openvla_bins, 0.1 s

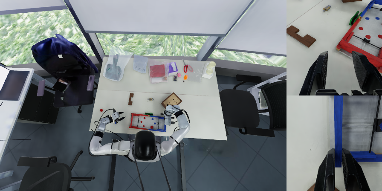R 199 214 1060, -3 61 79, -99 -11 5, 10. L -170 168 1025, 79 -21 58, 44 85 -29, 37. Camera 1122, 1 -32 -95

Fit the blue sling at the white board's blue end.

128 128 129 128 128 128 0 128 128 128 128 128 128 117
